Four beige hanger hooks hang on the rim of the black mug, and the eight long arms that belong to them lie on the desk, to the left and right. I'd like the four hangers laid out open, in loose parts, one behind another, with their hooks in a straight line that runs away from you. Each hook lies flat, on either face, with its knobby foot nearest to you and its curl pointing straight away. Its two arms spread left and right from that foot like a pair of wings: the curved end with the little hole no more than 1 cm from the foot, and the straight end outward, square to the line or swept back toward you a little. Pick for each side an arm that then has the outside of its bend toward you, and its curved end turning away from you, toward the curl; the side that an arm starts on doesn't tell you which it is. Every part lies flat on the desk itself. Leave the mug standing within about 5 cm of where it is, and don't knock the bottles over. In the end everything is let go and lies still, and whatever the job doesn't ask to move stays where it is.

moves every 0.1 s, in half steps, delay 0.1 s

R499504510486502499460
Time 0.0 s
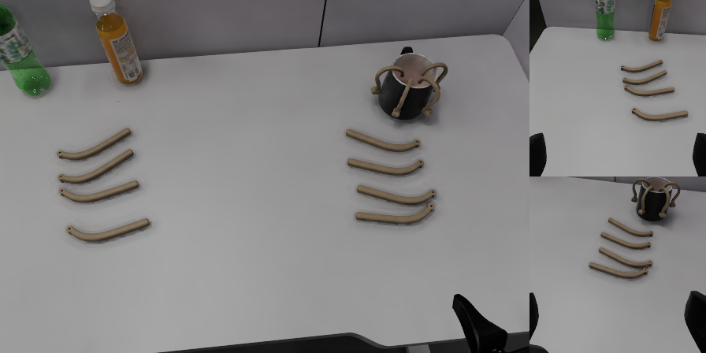C561 R565620287479550584597500525099 L417617275490552585599497513100

R498508522474502500460
R498510532462504499460
R497510538460504499460
R498514554452508496473
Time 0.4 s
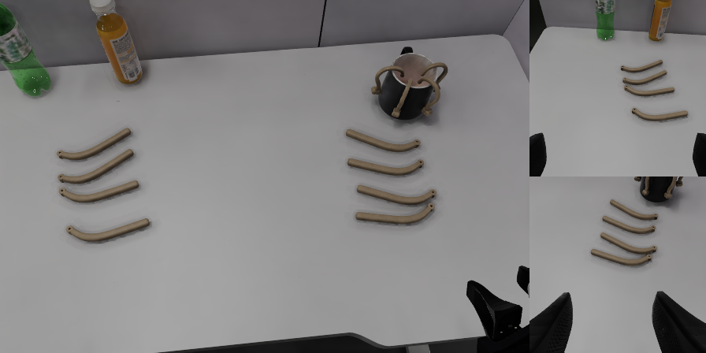C561 R564622290479562575597503524045 L417617275490552585599497513100

R497518568446512494490
R496522586446516494500
R495524596450520492500
R495528614456524493500
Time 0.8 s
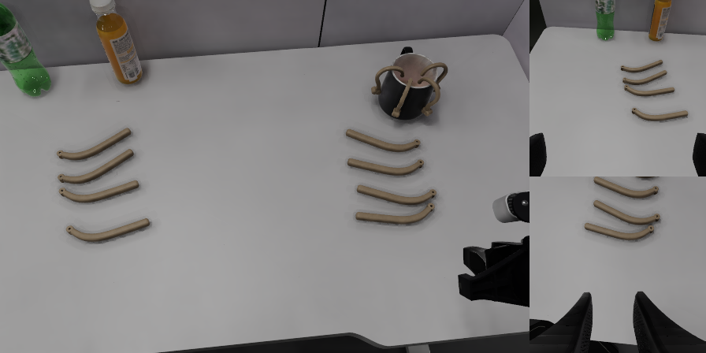C561 R563625299484581556598507518027 L417617275490552585599497513100

R495530626463530491500
R491536644471534492500
R490540656479538490500
R490542666489540491500
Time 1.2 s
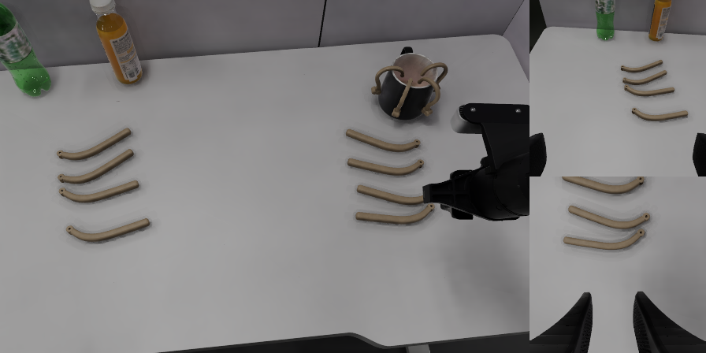C561 R562632322497594533600504498027 L417617275490552585599497513100

R491540670497542492500
R491540672506542494500
R491542672510542497500
R492544660516538497500
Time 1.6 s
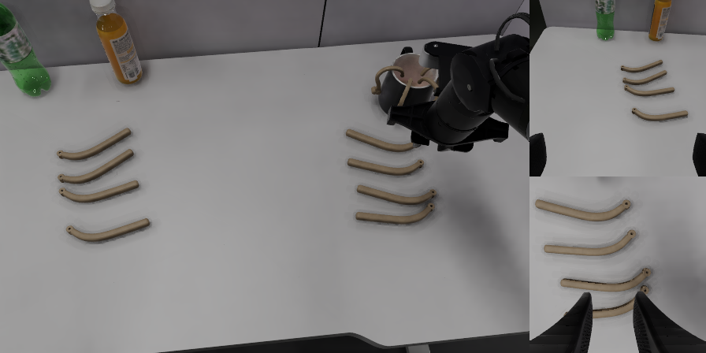C561 R561639349508595529597499475027 L417617275490552585599497513100

R493544648518536499500
R498544608514524499500
R502544576510516499500
R503530540506508498500
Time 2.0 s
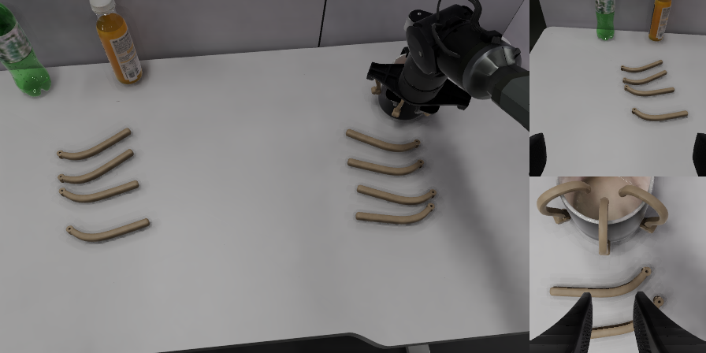C561 R559647370514593534591501458027 L417617275490552585599497513100

R504514520
R503502510
R503498508
R503498508
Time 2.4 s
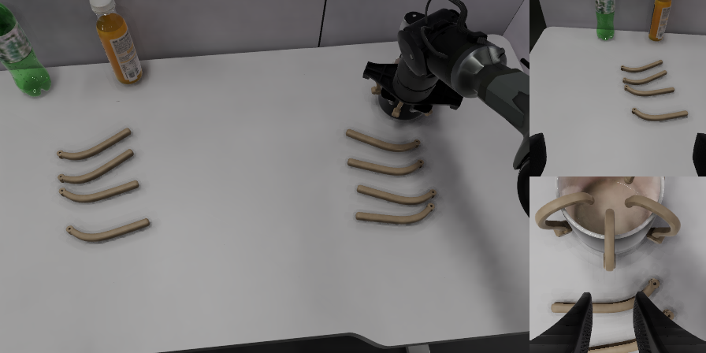C561 R559650373515593534590501456027 L417617275490552585599497513100

R505498508
R504500506
hold
hold
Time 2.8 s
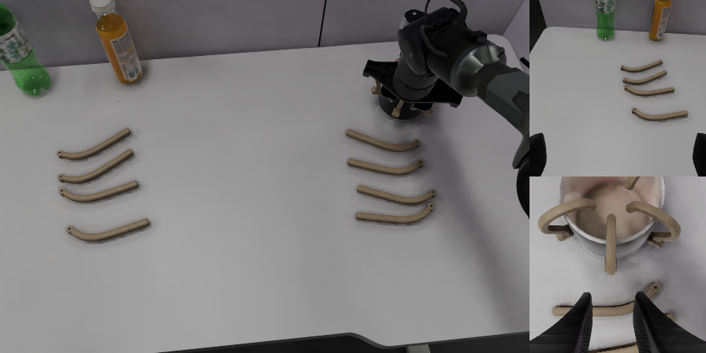C561 R559650374516592535590502456027 L417617275490552585599497513100

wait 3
R503514510502500502500
R506526521504502502500
R508536527
R510540525502504502500
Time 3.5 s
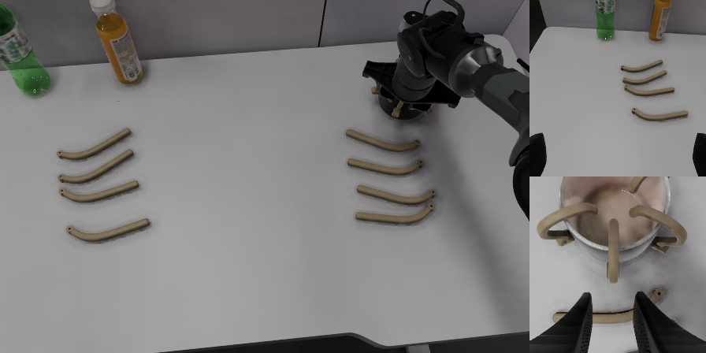C561 R560652375515592536590502456027 L417617275490552585599497513100

R508536521
R507532519
R505520510
R504508506
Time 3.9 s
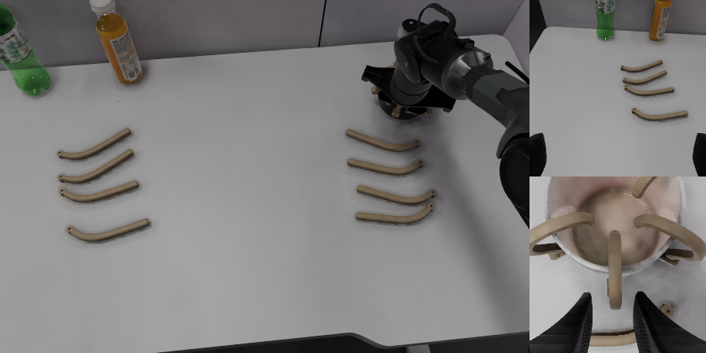C561 R561659379515592537589503455027 L417617275490552585599497513100

hold
hold
hold
hold
R502500500500500500474 L513506511502516500460
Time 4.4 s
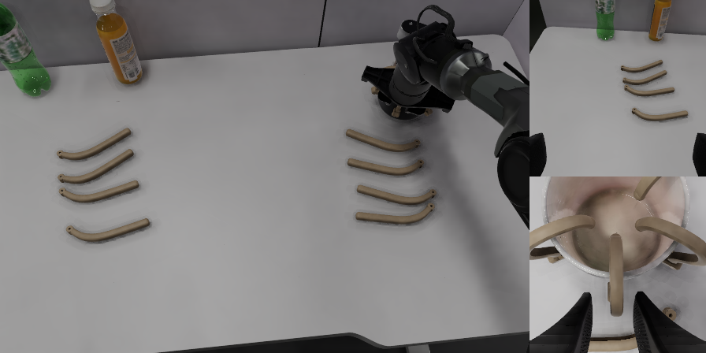C561 R561660380515592537589504455027 L417617275490552585599497513100

R502500500500500500474 L528512522506532500460
R500500500500500500487 L544516531508544501460
R500500500500500500495 L550516534510546501471
R495478490500500500495 L574524550504554504484
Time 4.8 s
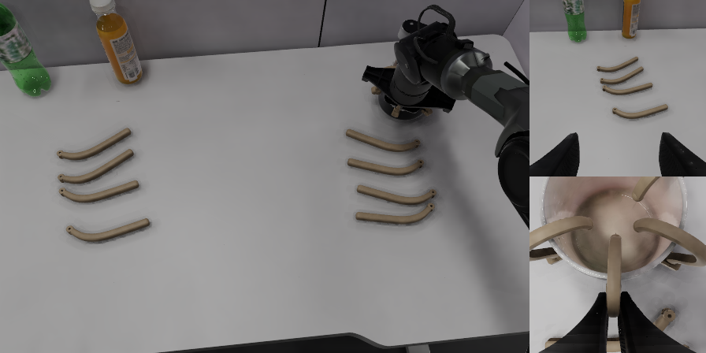C561 R561660380515592537589504455006 L422619277506550586600497495048

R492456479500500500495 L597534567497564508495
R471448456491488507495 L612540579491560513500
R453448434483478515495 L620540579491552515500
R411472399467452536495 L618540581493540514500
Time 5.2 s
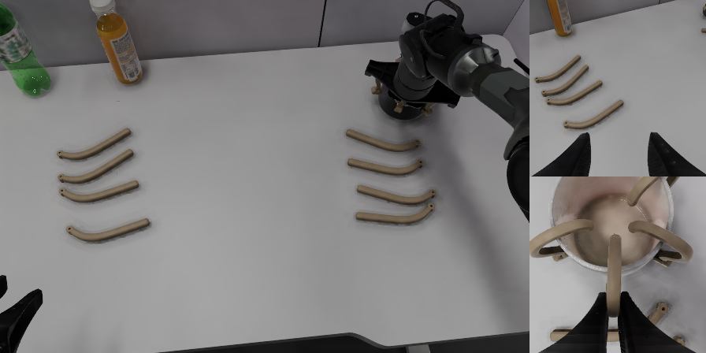C561 R560654377513592537590505456005 L437626287531556577592501462038

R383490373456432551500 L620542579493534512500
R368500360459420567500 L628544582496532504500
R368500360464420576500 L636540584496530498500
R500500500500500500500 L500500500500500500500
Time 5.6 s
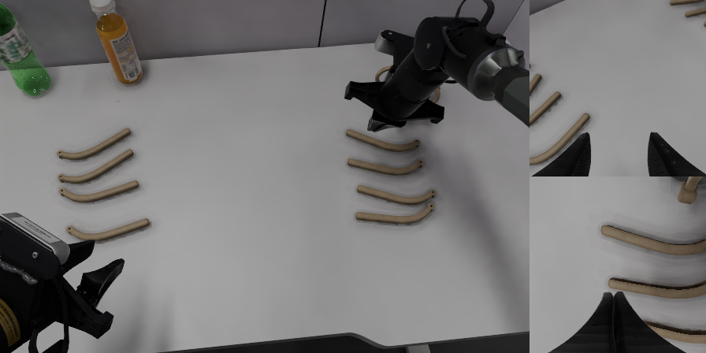C561 R543653360477596515596525486000 L456635300540565565583504445038

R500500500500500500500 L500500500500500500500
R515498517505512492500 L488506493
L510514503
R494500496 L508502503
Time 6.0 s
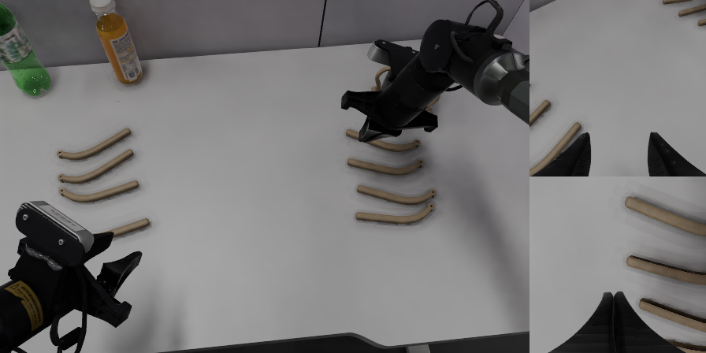C561 R541653358472595512595529490000 L458636301540565564582505443038

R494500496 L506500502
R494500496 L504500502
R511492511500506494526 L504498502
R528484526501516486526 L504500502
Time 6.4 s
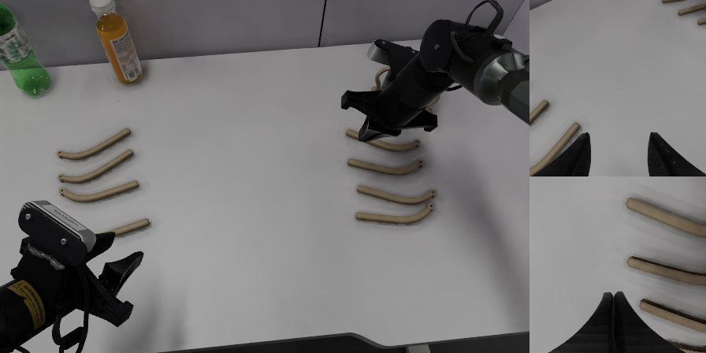C561 R541653358472595512595529490004 L458636302541565564582504443038

R556470554506532474518
R581460572507546464500
R588466577509552461500
R587472573511552463500
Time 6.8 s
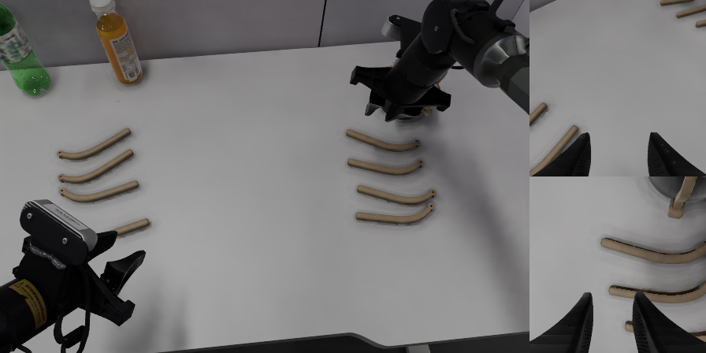C561 R549648368487597521595518475026 L459636302541565564582504443038

R564498551508538473500
R543516535505526482500
R523518516501512490500
R511510509500506494500
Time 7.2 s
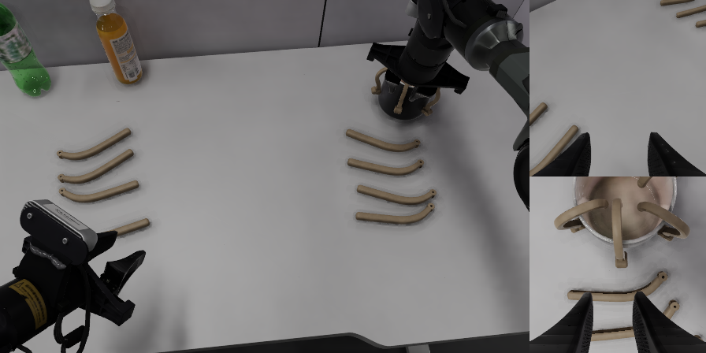C561 R558646375505597526590507458026 L459636302541565564582504443038

R506500506
R504496506
R504496506
R504496506
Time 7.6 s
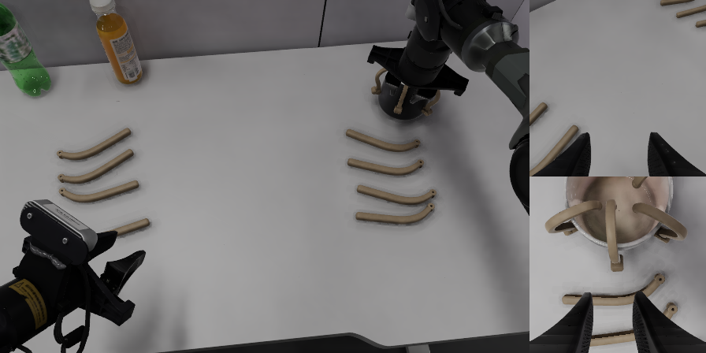C561 R559648376507597525590505456026 L459636302541565564582504443038

R504498504
hold
hold
hold
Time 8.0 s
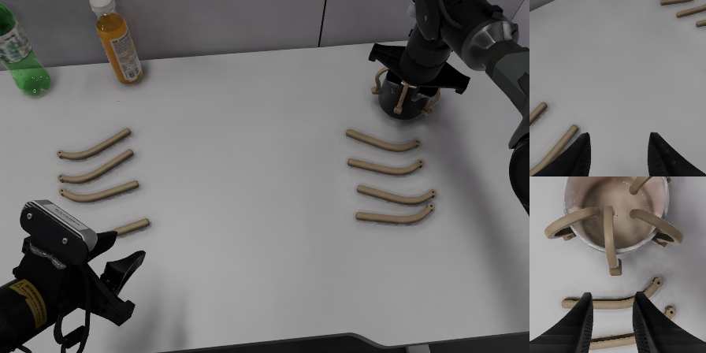C561 R560648376508596526590504456026 L458636302541565564582504443038

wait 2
R499516508496496500500
R499532514492492501500
R501544516490492501500
R503548512490492501500
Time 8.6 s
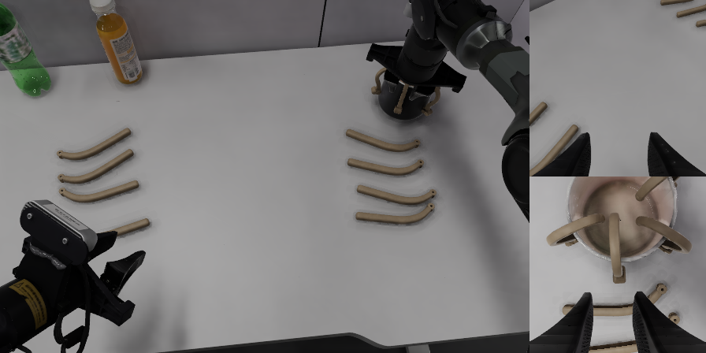C561 R560651379508596525590503457026 L458636302541565564582504443038

R504544506492496501500
R502538504494498502500
R498524504
R496510504
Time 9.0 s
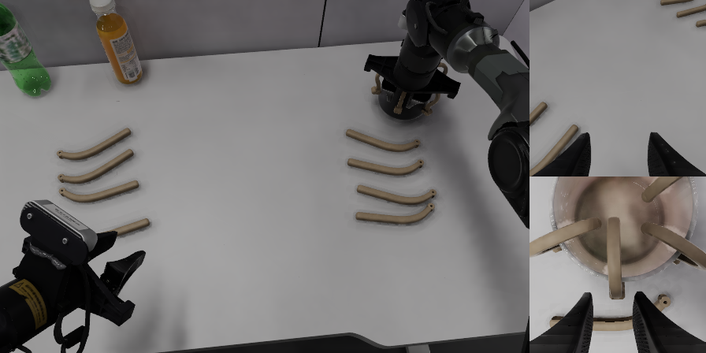C561 R561657380508597521591501459026 L458636302541565564582504443038

hold
hold
hold
hold
R500500500500498502491 L517504509498502498500
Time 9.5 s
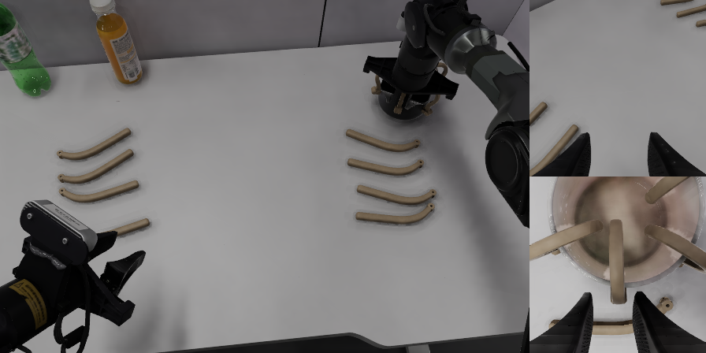C561 R560659380508597521591501459026 L458636302541565564582504443038

R504498500500498502491 L537510519496506496500
R504498500500500502478 L560514533497508492500
R504498498500500500482 L577510546497508488500
R502498498500500500495 L598510556496510480500
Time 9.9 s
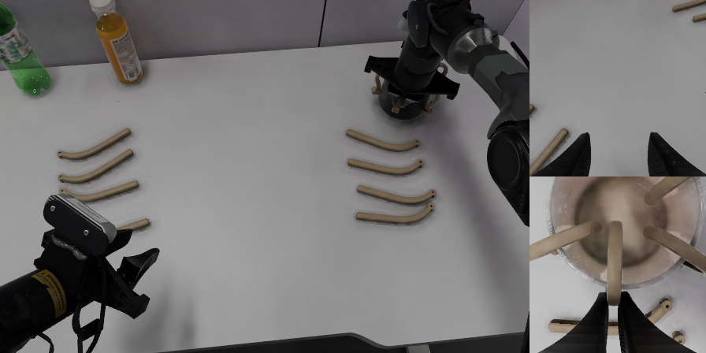C561 R561659381507598521591502459006 L463640305543567560581501441038

R500498498500500500495 L612514561494512475500
R497476488500500500495 L621514565492514469500
R494452477 L625514566491516465500
R473440454495490510495 L625516566489518461500
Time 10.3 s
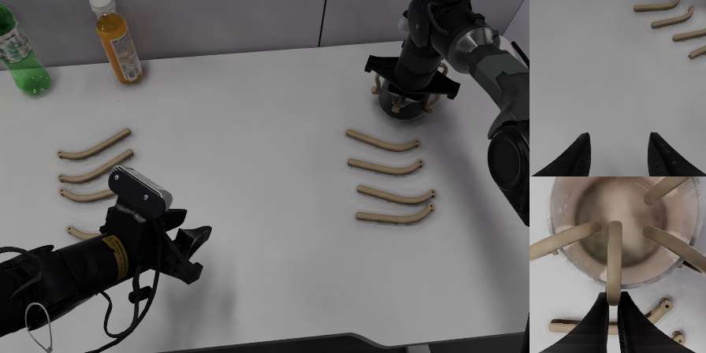C561 R561658380507597521591502459006 L480646315554565554577488437038

R455436432491480519495 L621514565487518459500
R415462401483458539495 L608512558487518461500
R387486381478440556495 L596508551487516465500
R367502370481432571495 L577504540490514471500
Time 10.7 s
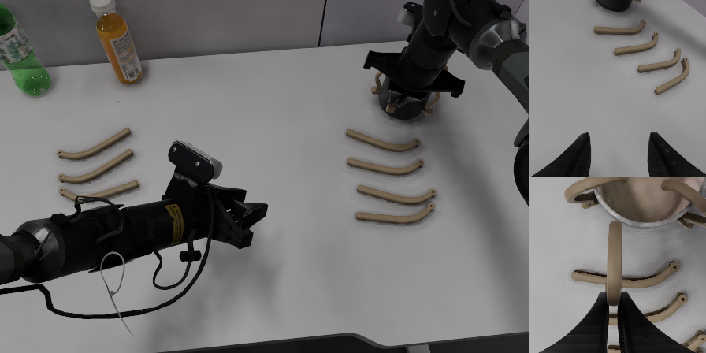C561 R553649371491598517595514471006 L499651325571556543567467433038

R360506365486432579495 L562500531492512477500
R367502372494444578495 L537494519495508486500
R374498384500454576495 L519492509499506492500
R398496410503468560495 L508490505
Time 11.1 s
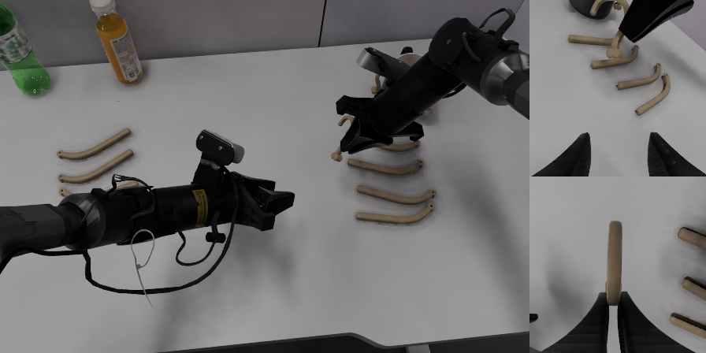C561 R531652349448585497585552501006 L507653329579550536559456432038

R419494430505478546495 L506490502
R451492458504488526495 L506490502
R474490476503494514495 L506490502
R489490489502498506495 L504490502
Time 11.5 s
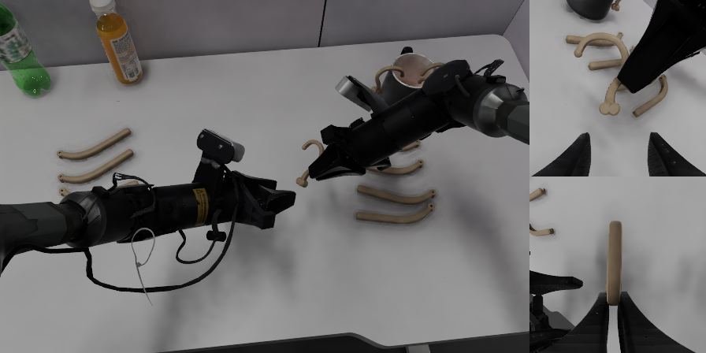C561 R520652340430571492570570509006 L508653330580549536558455432038

R493492491 L502494502
R495494490 L502496500
R495496490
R495496492
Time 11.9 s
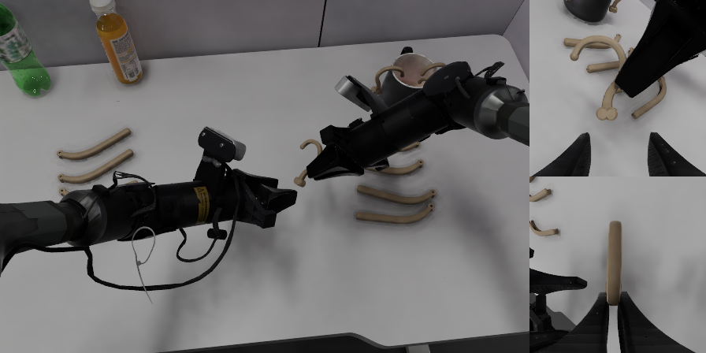C561 R519651340429570493569572510006 L508652330580549535557456431038

R496498494
R498498496
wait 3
L515510515504504496500
L532522530507510490500
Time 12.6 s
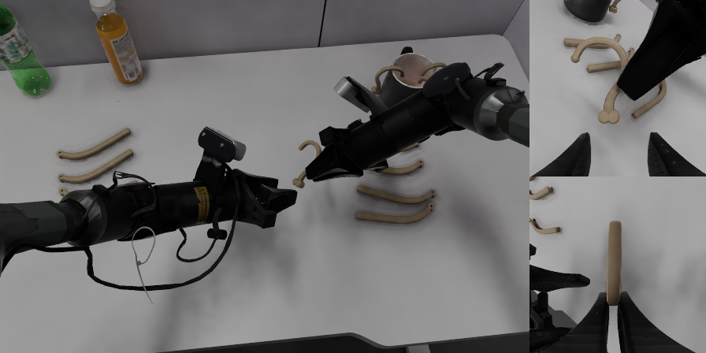C561 R519651339429570493569572511006 L509652330580548535557456431038

L542530533507510492500
L540530527504506496500
L525522514
L514512505
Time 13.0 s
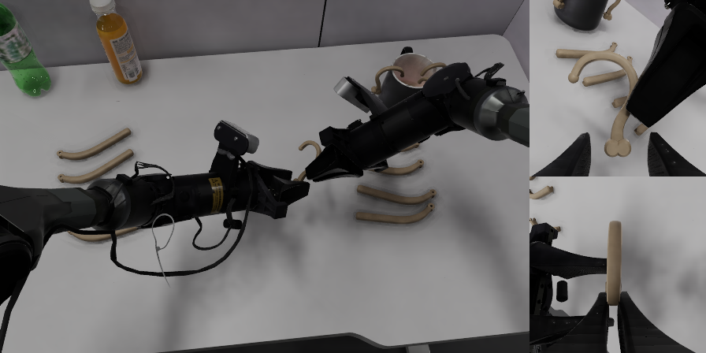C561 R519651339428569493569572511006 L514655335583544534553455428038

L506508498
L504508496
L504508496
L504508496
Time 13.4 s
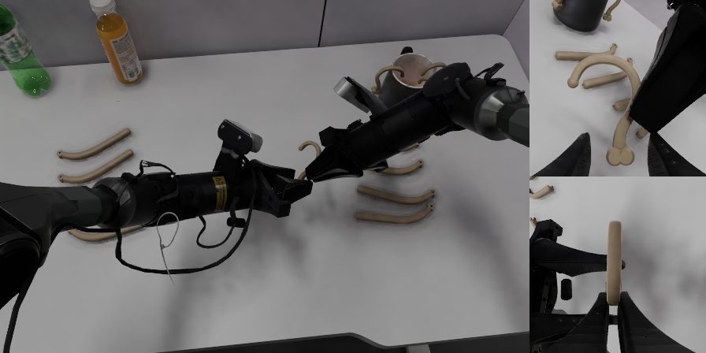C561 R519651339428569492569572511006 L515656336583544534552456427038

L504506496
L502504498
hold
hold
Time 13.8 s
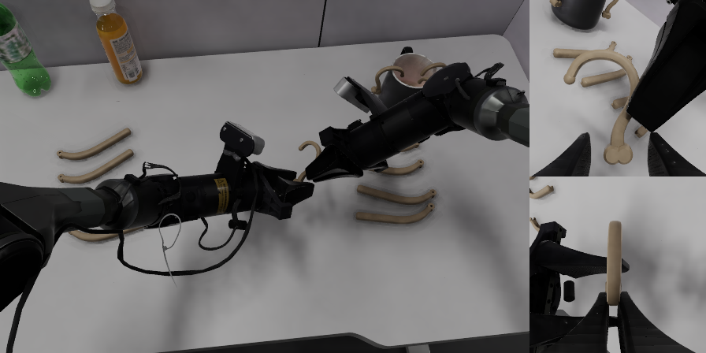C561 R519651339428569492569572511006 L515656336583544533552456427038

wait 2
L500500500500500500461
L500500500500500500461
L500500500500500500476
L500500500500500500483
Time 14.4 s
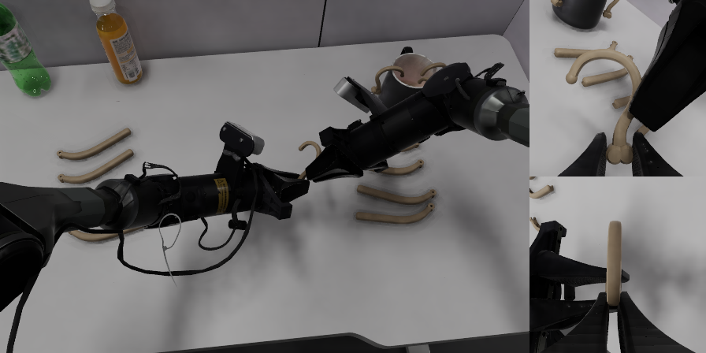C561 R519651339428569492569572511006 L515657336583544533553456427017

L500500500500500500483
L500500500500500500483
R500500500500500500521
R500500500500500500521
R500500500500500500515
hold
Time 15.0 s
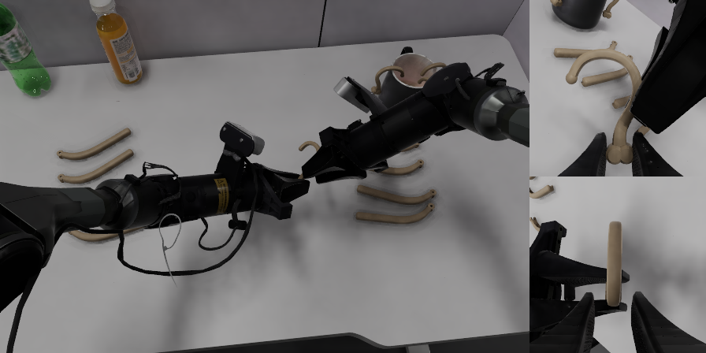C561 R519651339428569492569572511025 L515657336583544533553456427017

hold
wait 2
R516484501 L493506485491492509490
R532466500500498502500 L484514469484482521490
R567462521511496493500 L460526441471466540490
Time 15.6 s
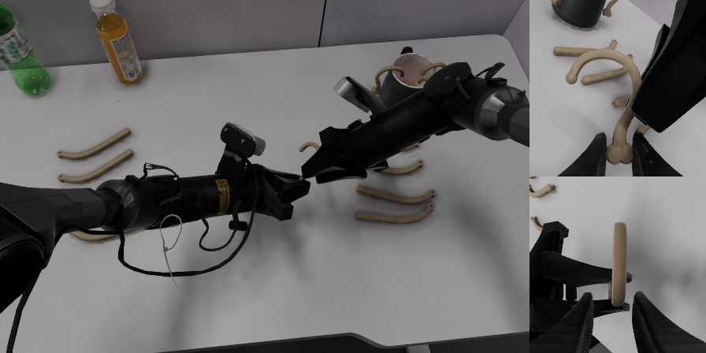C561 R519650339428569492568573511026 L515657335582546534554456428017

R597466543523496484500 L436536421462452555490
R627482574538494469500 L415546407459440565490
R644494591549490460500 L403552400461432571490
R655502602554486452500 L405552407467436568490
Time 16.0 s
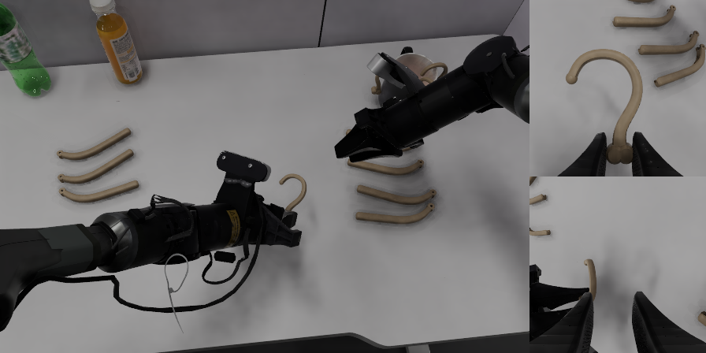C561 R533644346434575500573565522026 L508661322556573539580465452017

R660506608554484446500 L408552415473442564490
R660512612551482442500 L423552434480452553490
R660518612547482439500 L438550449489460543490
R643522603538482445500 L458556471494474528490
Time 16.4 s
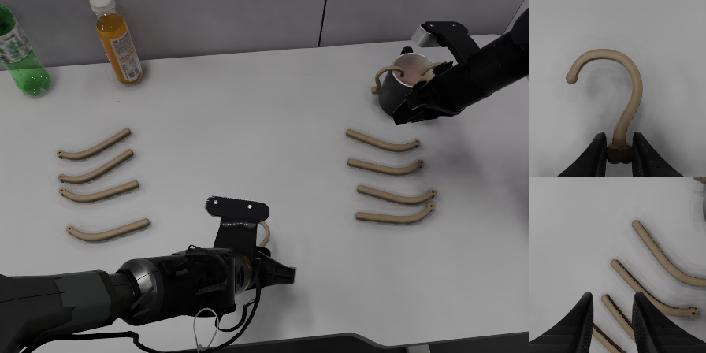C561 R557643362455588517583534544026 L497669308517591538598490480017

R627524592532484450500 L473558488497484516490
R587532569521488463500 L482538501499492508490
R554540552514494475500 L486520505502496506490
R530530532509498487500 L490506505
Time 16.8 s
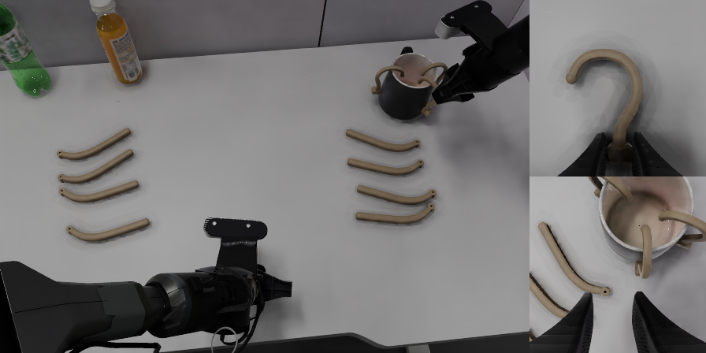C561 R573646374474592528583507555026 L494677305506593536599497490017

R518518521507500492500 L490502503
R515508515504500494500 L490502503
R513506511 L490504503
R513508511 L492502503
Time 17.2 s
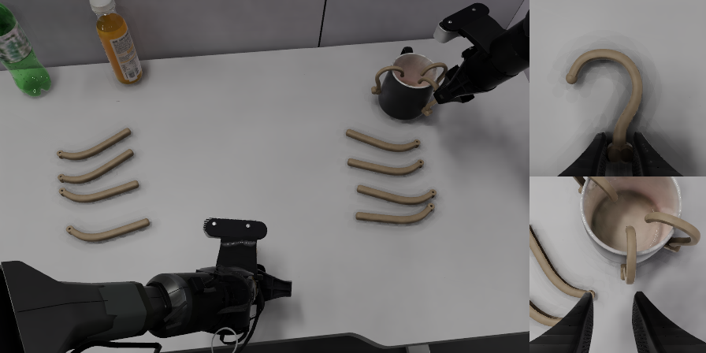C561 R574648376476592530583504556026 L494677305506593537599497490017

R509506509 L492502501
R508502507 L494502500
R504500504 L494502500
L494502500
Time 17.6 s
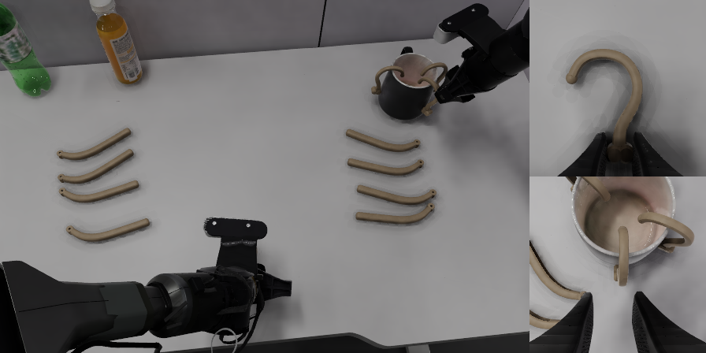C561 R575649377477592531583501556026 L494677305506593537599498490017

L494502500
L494502500
L494502500
L494502500
L494502500
L494502500
L496502500
L496502498
L496502498
L496502500
L496502500
L496502500
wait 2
R497522508 L498502498500500502516
R495546518500502502500 L498502498500500500516
R490556521 L498502500500500500513
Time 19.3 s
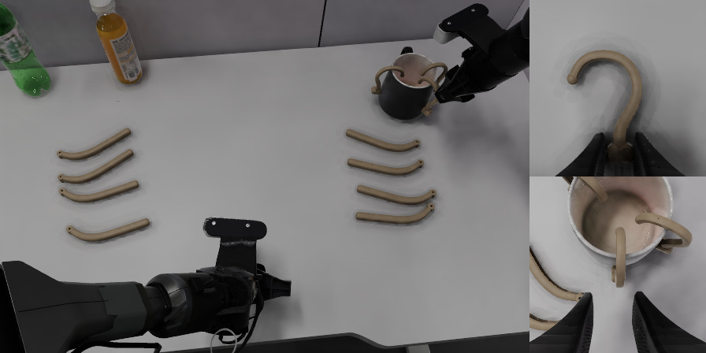C561 R576651378478592531583501556026 L493677305505593537599498490025

R487556519 L502500500
R485532513
R485514507
R486504501
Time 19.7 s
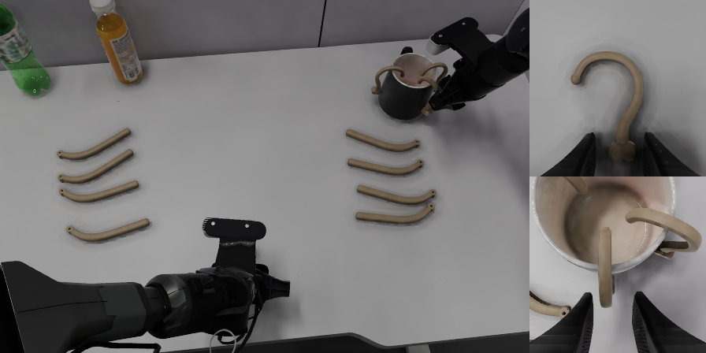C561 R576659381479593531584501555026 L493677305505593538599499490031

R486500499
R488500499
R490500499
R492500497
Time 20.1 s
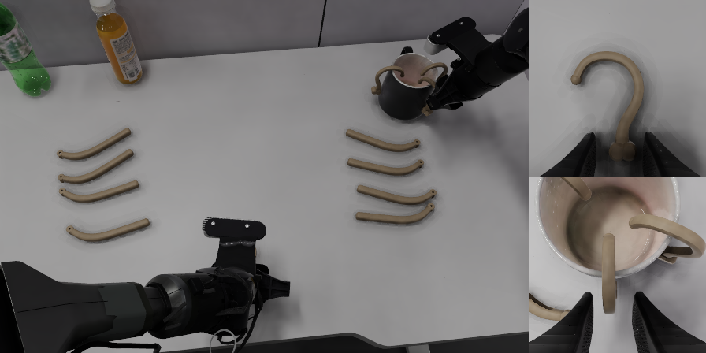C561 R575659381478592532583501555026 L493677305505593538599499490031

R496502498
hold
hold
hold
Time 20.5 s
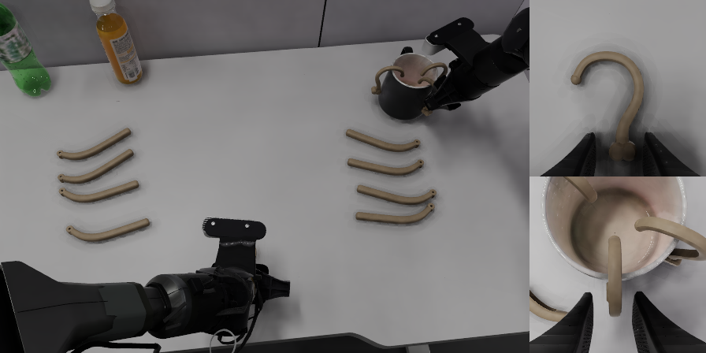C561 R574659381477592531583502555026 L493677305505593538599499490031

R500500500500500500475 L504482500500500500506
R500500498500500500475 L506464500500502500506
R500498500500500500488 L511440511502506496500
R500500500500500500495 L522416522507512488500
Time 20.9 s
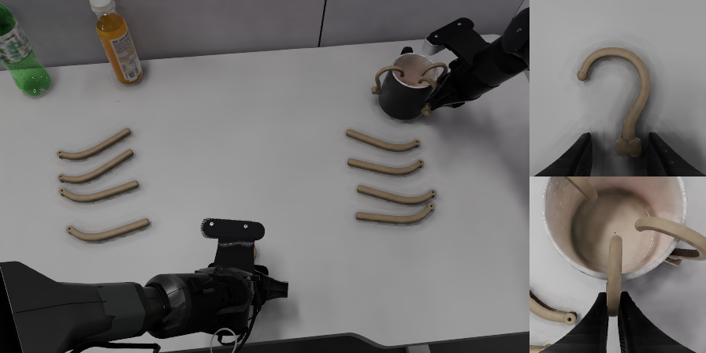C561 R574659381477592531583502555006 L492677305503593537600500490036

R505480490500500500495 L550408556516532471500
R509460483500500502495 L568412583525548462500
R500450472497502508495 L588424611536566453500
R487446465495502514495 L601428624546578447500
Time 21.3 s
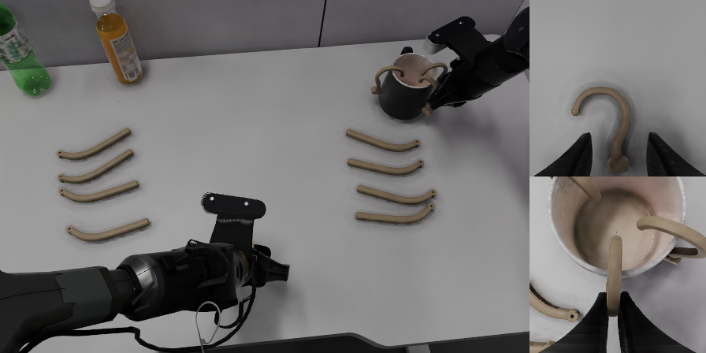C561 R574657380477592532583502555006 L495668312518590539596491475036

R446464448485508533495 L607430628554582448500
R409482433478512549495 L607432626560584450500
R370494420467516564495 L600434614562578454500
R350498412463518571495 L591434601561570456500
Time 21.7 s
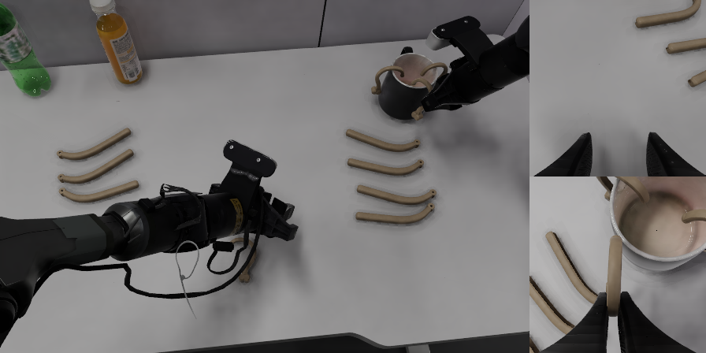C561 R566652372462589526584521551006 L508663332556571543574480436036

R342496414459518571495 L573438576553556464500
R348492418459516569495 L558442557544544469500
R378490437464514553495 L540450529530528478500
R405488451471510542495 L527454514519518485500
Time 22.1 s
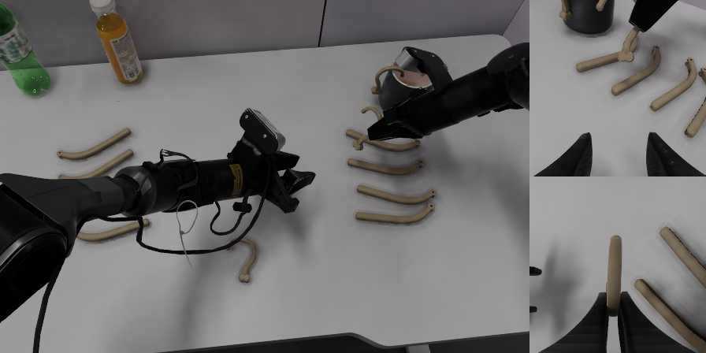C561 R542654359434574514573560533006 L517661345577550538551486415036

R446488472482506525495 L520458505513510491500
R473490484491502513495 L518460505511508493500
R488492493496500506495 L516462505511506493500
R494494494 L514462507511504491500
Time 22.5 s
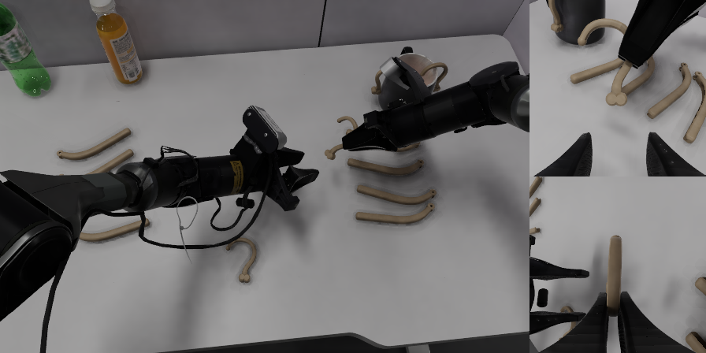C561 R534654355425566511566571524006 L518660346580548537547488413036

R494494494 L512468505509504493500
R494494494 L508476505504502494500
R496496494 L504482504
R496496496 L502488502
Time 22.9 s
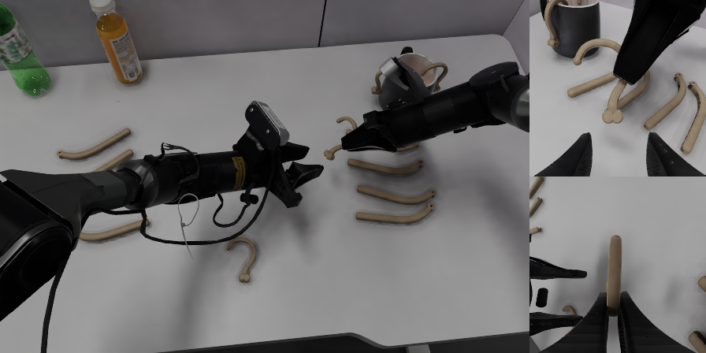C561 R534653354425565510566572524006 L520657346582544536545489411036

R498496498 L500492500
L500496500
hold
hold
